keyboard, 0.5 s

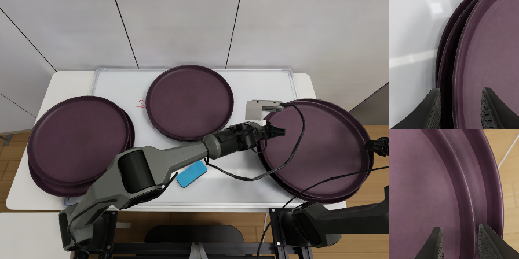R 562 615 227, -9 91 42, 98 16 -14, 25. L 222 632 298, 48 76 44, 88 -40 -26, 28. Camera 761, 0 91 42, 100 0 0

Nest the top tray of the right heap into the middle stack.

R> r1 w1 L> r1
